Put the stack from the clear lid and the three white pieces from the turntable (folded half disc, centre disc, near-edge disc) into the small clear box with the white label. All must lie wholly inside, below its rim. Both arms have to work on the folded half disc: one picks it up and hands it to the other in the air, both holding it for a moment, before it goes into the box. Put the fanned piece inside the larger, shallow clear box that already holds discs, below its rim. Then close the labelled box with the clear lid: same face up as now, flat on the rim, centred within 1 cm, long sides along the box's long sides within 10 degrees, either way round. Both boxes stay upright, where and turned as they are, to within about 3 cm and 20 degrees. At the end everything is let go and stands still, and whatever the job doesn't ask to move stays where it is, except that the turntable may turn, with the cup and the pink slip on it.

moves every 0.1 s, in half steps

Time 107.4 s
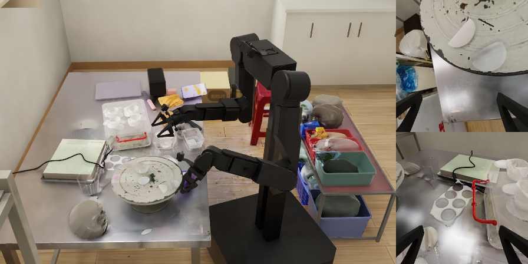C534 R448785671413538469466500594099e557780723 L487783567445582482524536590099e587770564

R504502495503498492471 L492494504501502496478
R509504488507496488471 L484490503500506494478
R512494479511492481483 L462474512502512490489
R518488468514488473500 L452470515502516484500
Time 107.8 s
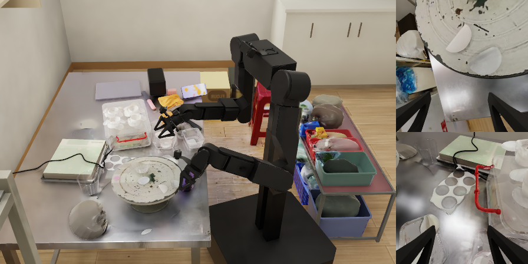C534 R451789670422555471464499593069e554780722 L484780568449585486531534589076e580767561

R519482460519484466500 L431464520501520479500e396452458
R522484457521484459500 L424468528503522474500e383416430
R521486454521484459500 L419476520499524472500
R523492455521486459500 L427484495492522469500
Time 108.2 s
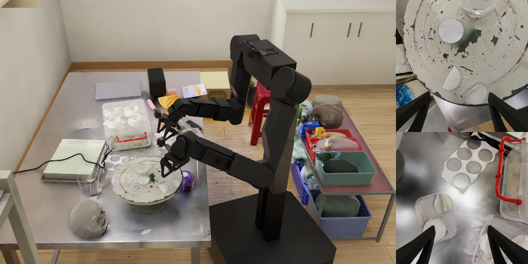C534 R456788665447582476456497590069e541779718 L469773578461592499553523582076e557753552

R526514452519494454500 L430502494493518466500e388380456
R530536445518502449500 L428508500493520468500e388394487
R534566442513518452500 L427520501496518469500
R529598496538526454500e264358583 L424532517499518468500
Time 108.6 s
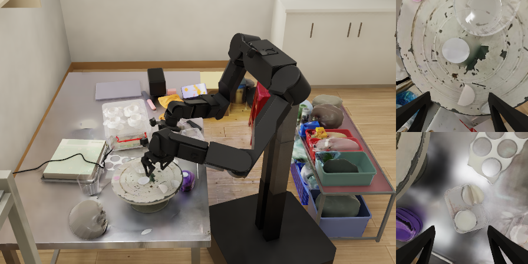C534 R461790651472593478462510592069e517771720 L455774580481598501570513570076e537733550

R525622524540538455500e350402516 L432538529503516469500e390422556
R527616508533538463500e429460460 L443536516501512473500e402416558
R520578497520522480500 L463526485494506481500
R516548485507514486500 L476522485497498486500
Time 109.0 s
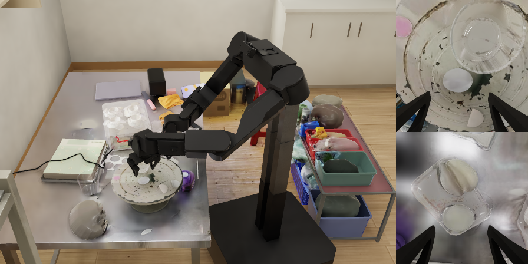C534 R465807653490599498485500599069e500760720 L444779585494600504578502562076e520721560

R512522483503506492500 L490514492497498490500
R507512492e489492490 L496506494498498495500e486482510
R504506495e488490498 L496496492
L499494491
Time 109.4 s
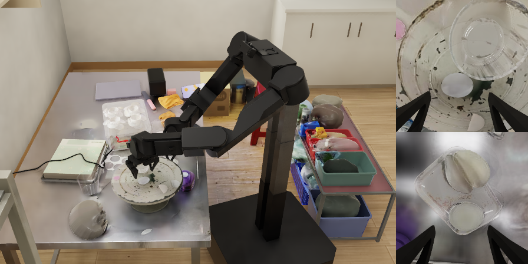C534 R466809650493600498487501599069e499760717 L444781585498600504579499562076e517719563

R498504506 L500496489
R498504506 L500496489
R498504506 L499496491
R496504505 L499496491
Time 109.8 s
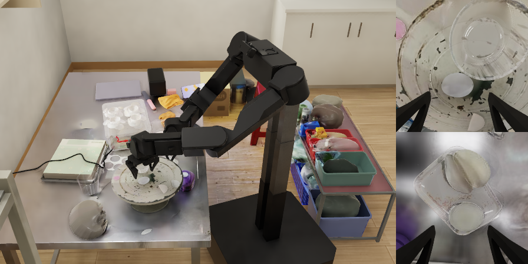C534 R466809650493600498487501599069e499760717 L444781585498600504579500562076e517719563

R496502505 L499496491
R499502504 L499496491
L499496491
L498496493
L498496493
L498496495
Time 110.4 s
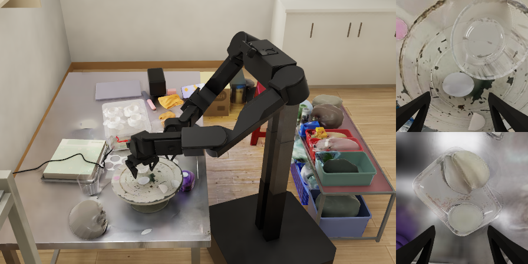C534 R466810651493600499487500599069e499760717 L444780585497600504578500562076e517718563

L500498494
R499500504 L500498494
L499498496
hold
L499498496
L499498496
L499498496
hold
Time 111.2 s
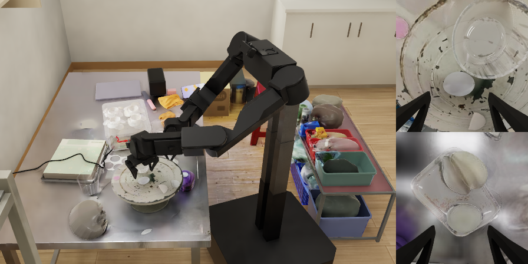C534 R466810651493600499487500599069e499760717 L443780585497600504578500562076e517718563

hold
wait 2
R501506503 L501504498500496500500
R501510504 L501508496500492500500
R502518507 L503514497500494500500
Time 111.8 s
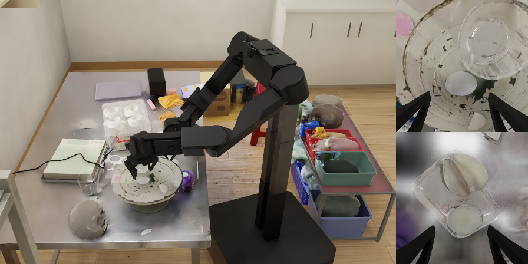C534 R465810651491600499486500599069e499760717 L443780584497600503576500565076e517718563

R503522510e487486508 L504518499500496500500
R507524509e482482508 L505522498500496500500e499496497
R497516514 L508526496499496497500e499494497
R497506503 L509518486495498496500
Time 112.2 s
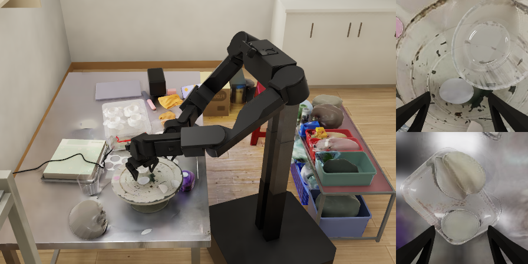C534 R465813652491600499487500599069e497758718 L443784586498600504575499567076e516718564

R504512499 L504510484
R507516498e487488500 L502512488
R507514498e487488500 L502510488
R497502503 L504508489
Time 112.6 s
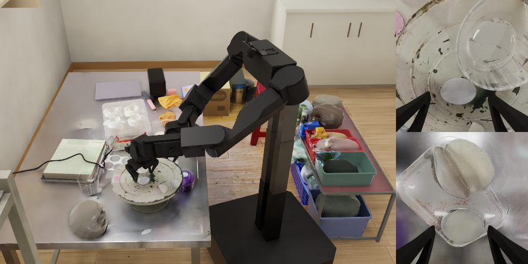C534 R467816652493600499486500599069e495757718 L443785585497600504574499568076e516718564

R495498502 L503506492
R497500503 L503506492
R497500503 L503506492
R497500503 L503506492
L502504494
L503504492
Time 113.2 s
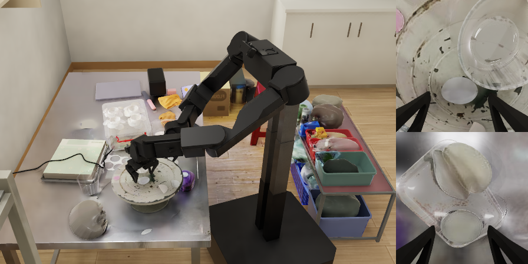C534 R466815652493600499486500599069e495756718 L443785584497600504574499568076e516718564

L503504497
L503504497
L503504497
L503504497
L503504497
L503502497
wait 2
L501502496
L501502496
R500504500 L501504496
R500506500 L501508496
R503512499 L501514496
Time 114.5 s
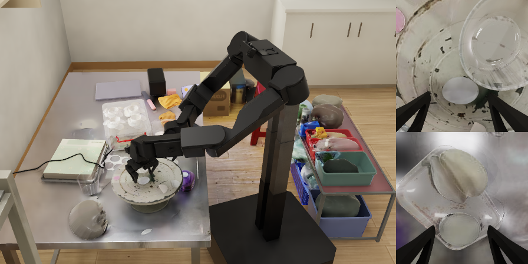C534 R465816653492600499487500599069e495756718 L443785584497600503574500567076e516718564

R505516498 L503518499
R510518495e492494497 L503520499
R513516492e491492495 L503520503
R506508496 L505518504
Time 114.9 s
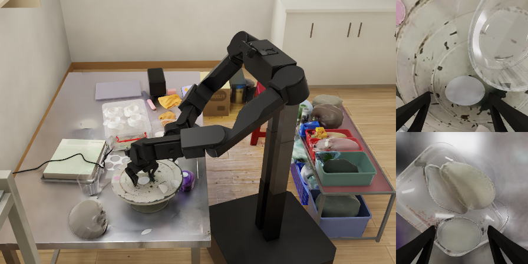C534 R465818652492600499488500599069e495756718 L443787582497600503573501568076e516718564

R504508499 L503514510
R506506500 L504512512e496496505
R506506500 L504510512
R506506500 L502506511
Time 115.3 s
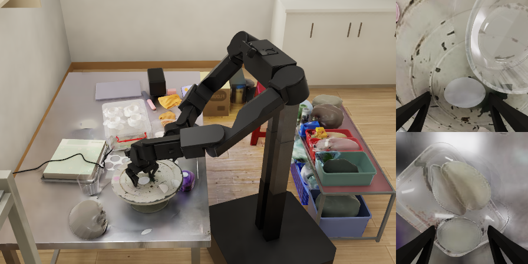C534 R465818652491600499488500599069e495756718 L443788582497600502573501568076e516717564

R506506500 L502506511
R506506500 L502506511
R506506500 L502506511
R506506500 L502506511
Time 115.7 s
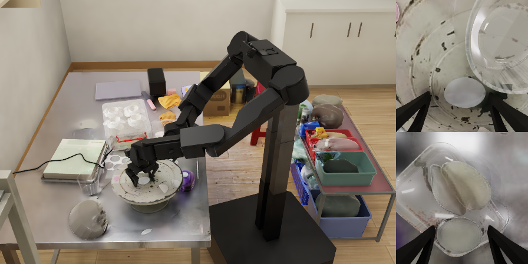C534 R465818652492600499488500599069e495756718 L443788582497600502573501568076e516717564

R506506500 L502506511
R506504500 L503506510
R506504500 L503506510
R506504500 L503506510
R506504500 L503506510
R506504500 L503506510
R506504500 L503506510
R504504499 L503506510
R504504499 L501506509
R504504499 L501506509
R504504499 L501506509
R504504499501500498495 L501506509500500500495
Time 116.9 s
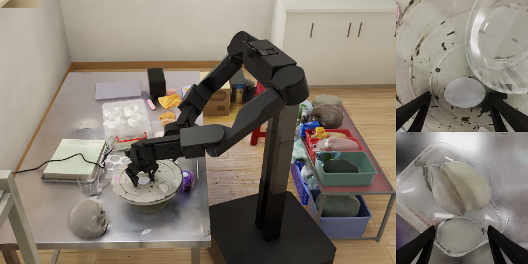C534 R465818652492600499488500599069e494756718 L443788582497600502573501568076e516717564

R504504499501500498495 L501506509502500501495
R504504499501500498492 L501506509503500499492
R506504500501498498492 L502506507503500499492
R504504499500498500492 L502506507501500498492
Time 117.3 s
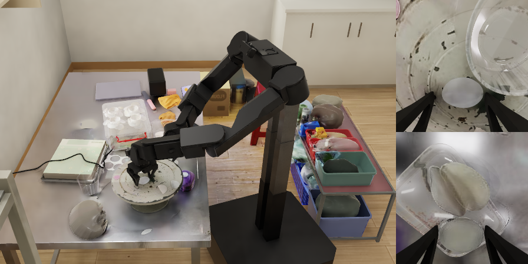C534 R465818652492600499487500599059e494756718 L443788583497600503574500567065e516717564

R506506502500500500492 L501506504500498500492
R506506502501500498492 L501506504500498500492
R506504502501500498492 L501506504500498500492
R506504502501500498495 L504504506503500499492
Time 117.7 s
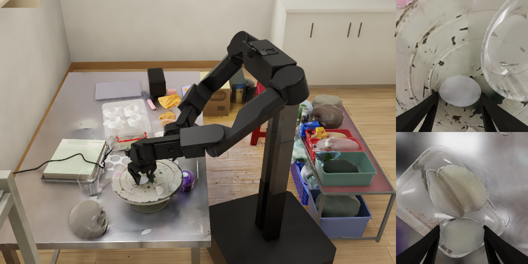C534 R465818652492600499487500599056e494756718 L443788583497600502573501568053e516717564

R506504502501500498495 L506504500501500498492
R506504502501500498506 L504502501502500501492
R506504502 L504504501502500501492
R506504502 L502504505503500499495
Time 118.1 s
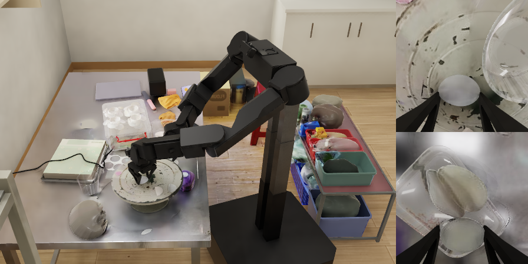C534 R465818652492600499487500599056e494756718 L443788583497600502573501568050e516717564

R506504502 L504504501501500498495
R503502499 L499496502501500498506
R499498497 L497488503
R495480496 L495460502
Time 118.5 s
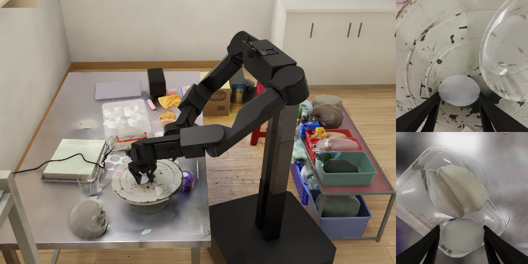C534 R465818652492600499487500599056e494755718 L444788583498600502574500567050e516717564

R494464494 L490432503
R488436491 L513418530523506519500
R483408488495498509500e450444510 L534408546543508535500
R488394498491494512500e448432526 L567440543550512537500e609534386
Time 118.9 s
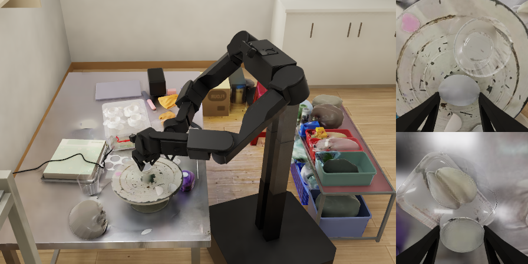C534 R466810654496600502490497599056e489749720 L448775591487597522575495566050e525720553

R504394512492488510500 L583478558554516534500e607546415
R530424541494488506500 L582480568547520534500
R544446554494486506500 L581476571551516535500
R550458561492486504500 L576470561551512535500
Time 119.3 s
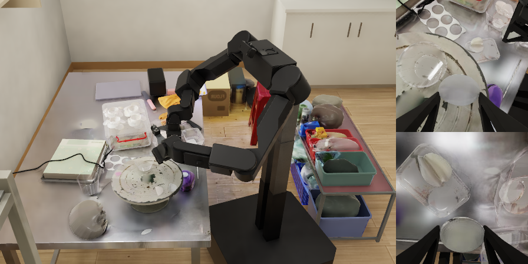C534 R471799665494600502485498599056e486741731 L464773606471575559584490554050e545731542

R560468564493488502500e513468581 L576472549549512535500
R560474564493488502500e518468579 L575476550547512534500
R555470565494484504500 L575478550547510534500
R554484562493488502500 L570476553550510533500e577572521
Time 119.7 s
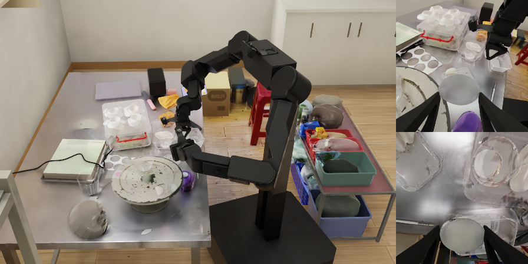C534 R483798681495600502479497598056e491736747 L480769619464539585591493542050e561744542

R556498563493490502500 L562478552550510533500e568576535
R543504552492492504500 L528480553545506529500
R536506541493494502500 L505478563540508525500
R523500523493496502500 L484480551529506519500
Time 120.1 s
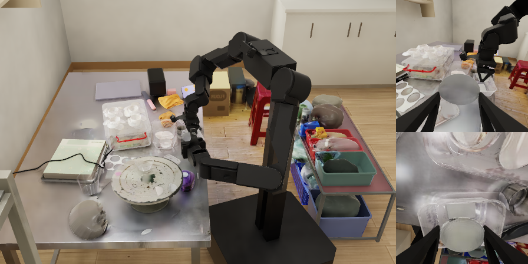C534 R492803694496600502474497597056e501736760 L488766631468505594595499533050e568755549

R513494511494496504500 L472490524519500511500
R501486496494498504500 L480502503507496505500
R496482488492498504500 L484500496
R492480482492498505500 L489496494
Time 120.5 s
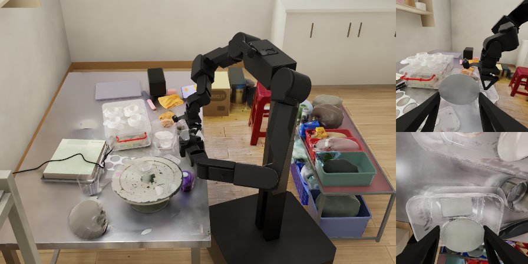C534 R493804696496600501474498596056e503735762 L487766634468498595595500532050e566758553

R495480485494498504500 L489494494
R495482485494498504500 L489494494
R493482485494498506500 L492496497
R493480485494498506500 L492496497
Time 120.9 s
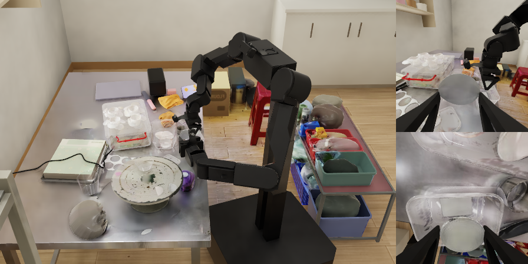C534 R493804696496600502474498597056e503735762 L486766633467498594595500533050e566758553

R495480485494498504500 L492496497
R493480485492498504500 L494498500
R493482485494498506500 L496496501
R494482487494498504500 L496496501
R495482485494498504500 L496496501
R493482485494498506500 L496496501
R493482485494498506500 L496496501
R495482485494498504500 L496496501
R495482485494496504500 L496496501
R493482485494498506500
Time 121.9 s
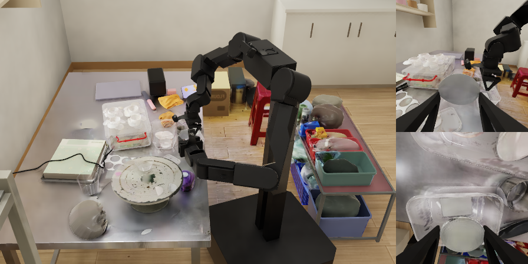C534 R493804696496600501474498597056e503735762 L485766633467498594594500533050e566758553

R493482485494498506500
R495482485494496504500
R495482485494498504500
R493482485494498506500
R495492483494496506500
R497502484494494504500
R498516487495496502500
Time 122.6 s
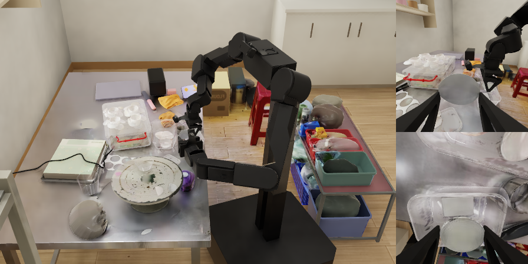C534 R494805696496600500472498596056e504736762 L485765633467498594594500533050e566758553

R495528490495498502500
R495538492
R491538484
R491534478494502504500
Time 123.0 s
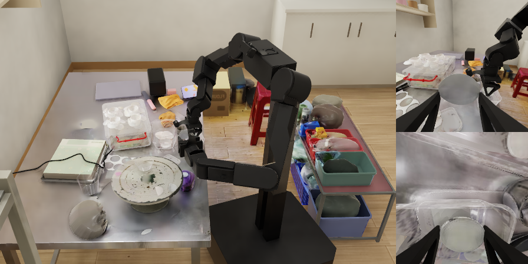C534 R494814698495600501471497596056e507738763 L485765633467498594594500533050e566758553

R494528475494500504500
R494518476
R490510475495502502500
R492500474493502502500
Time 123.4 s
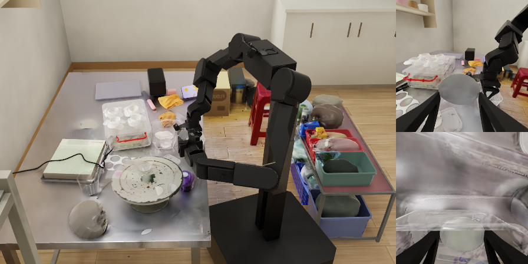C534 R494818698495600502471497596056e508741762 L485765633467498594594500533050e566758553

R494498475493500502500
R494498475493500502500
R495498477495500502500
R495498477
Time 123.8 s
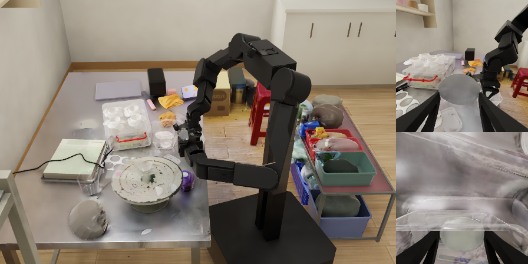C534 R494818698495600501471498596056e508741762 L485765633467498594594500533050e566758553

R495498477495500502500
R494496475495500502500
R494496475495500502500
R494496475493500502500
R494496475493500502500
R494496476495500502500
R495496477
R494496476495500502500
R494496476494500504514
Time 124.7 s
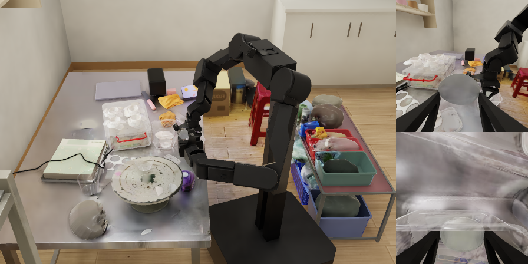C534 R494818698495600501471498596058e508741762 L485765633467498594594500533050e566758553

R494496476494500504509
R496496475493500502505
R496496475493500502500
R496498475495498502500
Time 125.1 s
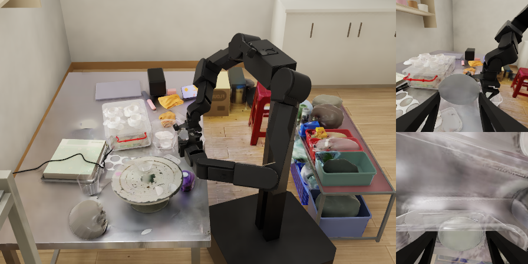C534 R494818698495600501472497596065e508741762 L485765633467498594594500533050e566758553

R497496478
R495496477495500502500
R496496475495500502500
R494496475495500502500
R496496475493498502500
R494496475493498502500
R495496477
R495496479
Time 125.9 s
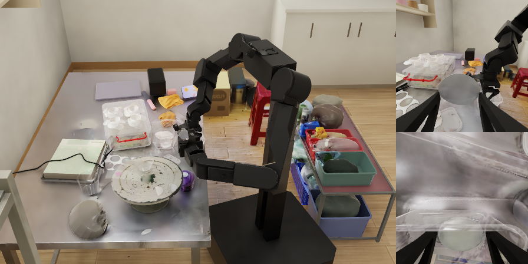C534 R494818697495600501471498596065e508741762 L485765633467498594594500533050e566758553

R495496479
R495496479
R495496479
R497496480
R497496486
R496496494
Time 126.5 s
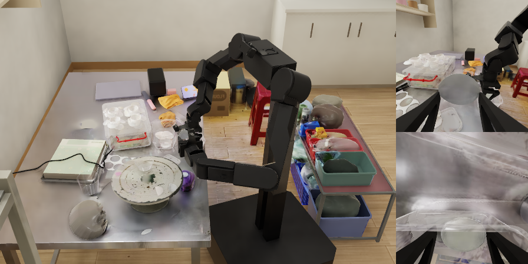C534 R494818695495600499471500596065e508742761 L485765633467498594594500533050e566758553

R496496499
R497498497
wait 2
R499486496499500502510
R501474492499500502510
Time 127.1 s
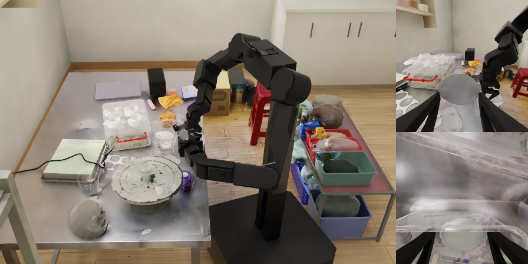C534 R494818696495600500473499596071e507742761 L485765633467498594594500533050e566758553

R503448486497498501506
R500424483495496502500
R491402465479492499500
R489390460469494493500
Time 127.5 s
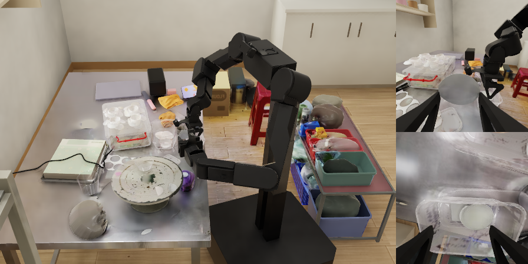C534 R495808691499600494471505596074e505739761 L485765633467498594594500533050e566758553

R473398450455498490500
R468416435444496490500
R469438444445502487500
R475452453449502482500
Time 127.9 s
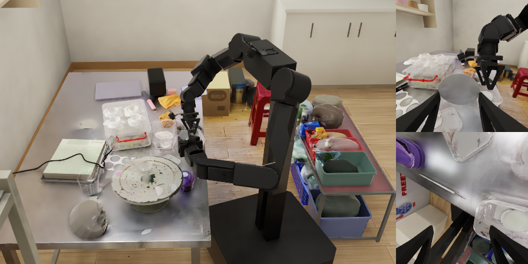C534 R493789674514587452471549582074e511738766 L485765633467498594594500533050e566758553

R462458452450504484500e536532500
R465458443449504482500e531548484
R476460430446502478500
R473460433447500481500
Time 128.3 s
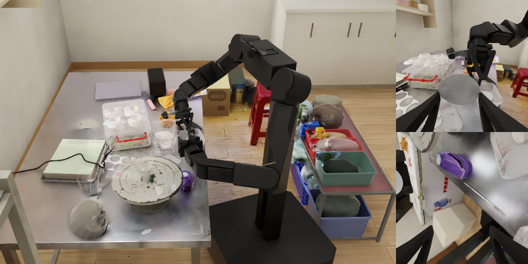C534 R488778661525559423479581555074e517746763 L485765633467498594594500533050e566758553

R471460439448502479500
R474462437449502477500
R478464432447500477500
R477462428447500477500
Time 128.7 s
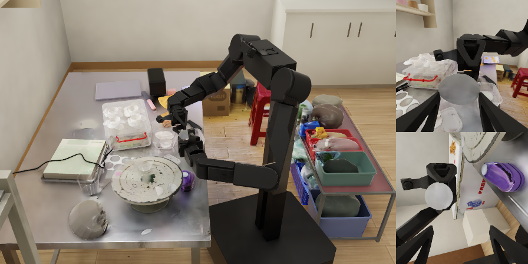C534 R485769647533520408492598518074e519758752 L485765633467498594594500533050e566758553

R480470427458502481500e514568407
R486472427468500488500e512560407
R496478435481502495500
R504490448494502500500
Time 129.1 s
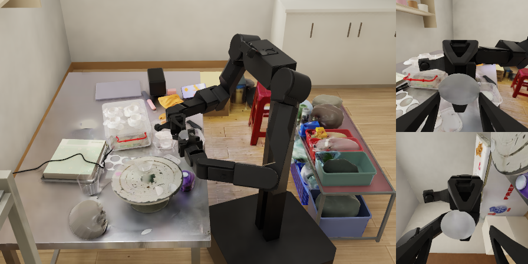C534 R484765634533498406501600498074e522768737 L485765633467498594594500533050e566758553

R505496468
R509496474
R507496481
R503496491e498504487
